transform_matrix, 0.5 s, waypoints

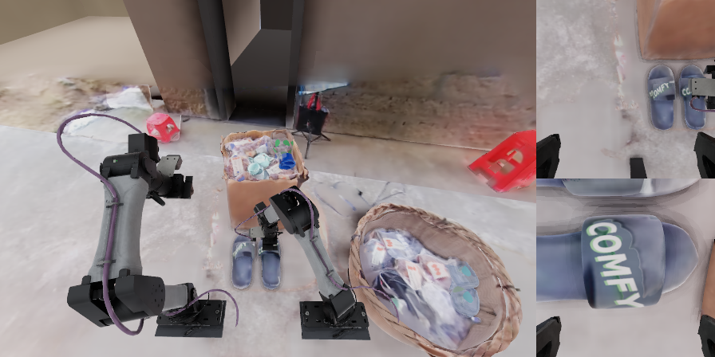R 330 -19 132, 5 3 -100, 100 2 5, 89. L 283 272 577, 45 -1 -89, 0 -100 1, 89. Camera -125 -25 1107, 66 1 -75, 1 -100 -1
right matrix: -0.025 0.998 0.052 0.330 0.999 0.023 0.032 -0.019 0.030 0.052 -0.998 0.132; gripper: 0.089
left matrix: 0.895 0.001 0.446 0.283 0.005 -1.000 -0.007 0.272 0.446 0.008 -0.895 0.577; gripper: 0.089

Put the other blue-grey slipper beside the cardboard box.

right matrix: -0.028 0.993 0.111 0.333 0.997 0.020 0.069 -0.018 0.067 0.113 -0.991 0.175; gripper: 0.090
left matrix: 0.895 0.001 0.447 0.283 0.005 -1.000 -0.007 0.272 0.447 0.008 -0.895 0.577; gripper: 0.090
